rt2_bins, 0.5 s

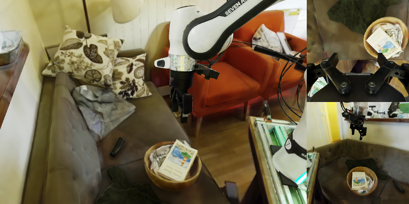R 427 2 216, -5 28 -96, 39 -88 -28, 84. Camera 408 522 678, 16 -77 -61, -98 -20 0

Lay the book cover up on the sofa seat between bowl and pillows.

0 136 105 87 142 149 155 0
